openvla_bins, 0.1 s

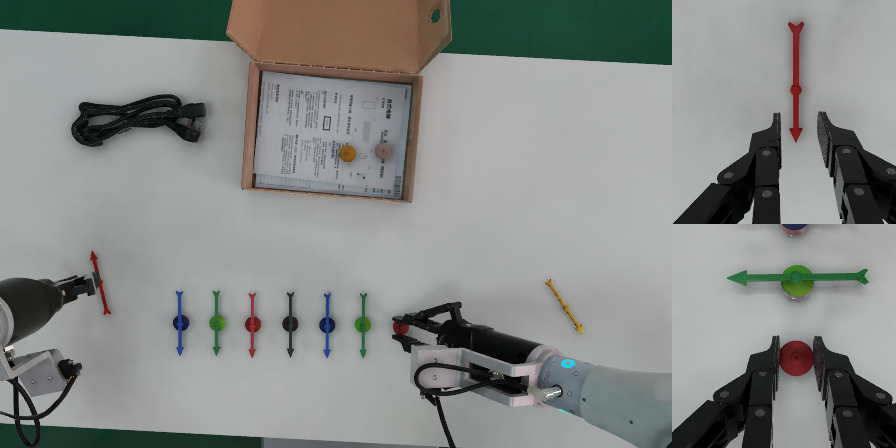R 96 156 826, -59 -7 81, 3 -100 -7, 23. L -362 82 797, 0 -8 100, -98 21 2, 25. Camera 835, 0 7 -100

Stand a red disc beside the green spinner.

128 128 128 128 128 128 0 128 128 128 128 128 128 61
